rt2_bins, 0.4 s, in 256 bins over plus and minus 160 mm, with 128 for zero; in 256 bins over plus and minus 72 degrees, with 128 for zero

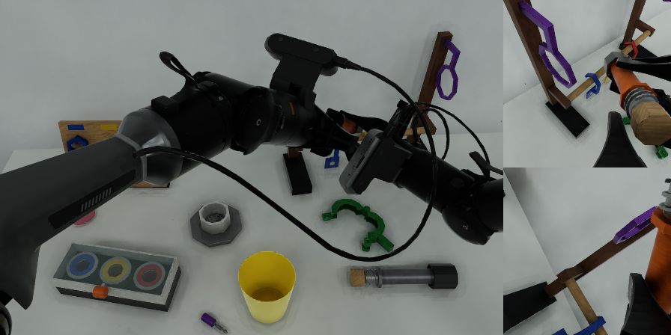R 500 -95 165, 82 58 -2, 37 -49 79, 22. L 442 -48 215, 62 -48 -62, -60 -80 2, 41. Camera 10 33 579, 70 2 -71, -1 -100 -4

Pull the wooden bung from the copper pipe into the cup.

0 128 128 128 128 128 128 255 128 128 128 127 127 128 153
